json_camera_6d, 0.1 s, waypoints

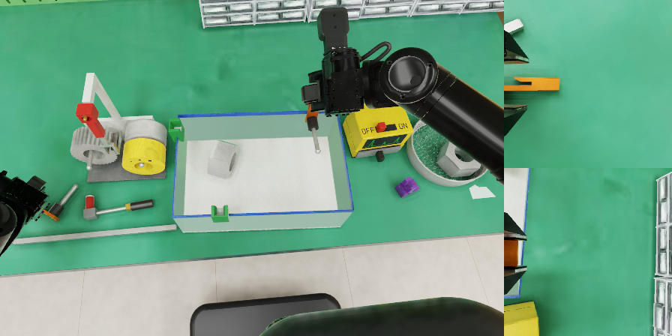R 141 -156 791, -6 -9 99, 99 -9 5, 26. L -519 82 836, -45 15 88, 46 -81 37, 43. Camera 862, 0 -42 -91
{"right": {"position": [0.141, -0.156, 0.791], "rotation": [-0.086, -0.992, -0.093, 0.995, -0.090, 0.049], "gripper": 0.026}, "left": {"position": [-0.519, 0.082, 0.836], "rotation": [-0.769, -0.568, -0.292, 0.455, -0.808, 0.373], "gripper": 0.043}}

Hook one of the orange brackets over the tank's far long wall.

{"right": {"position": [0.138, -0.152, 0.803], "rotation": [-0.055, -0.994, -0.090, 0.998, -0.057, 0.026], "gripper": 0.000}, "left": {"position": [-0.519, 0.083, 0.836], "rotation": [-0.770, -0.568, -0.292, 0.454, -0.808, 0.374], "gripper": 0.044}}
